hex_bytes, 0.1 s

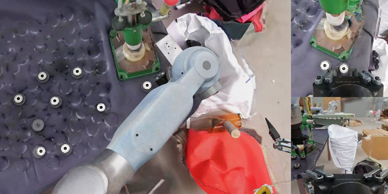R 335 1105 238, -43 29 85, 89 0 45, 103. L 48 1194 345, -19 95 23, 79 0 62, 28. Camera 1215, 0 97 23, 100 0 0

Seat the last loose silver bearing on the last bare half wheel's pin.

8008008008008008000008127FA7CB800800800BA0
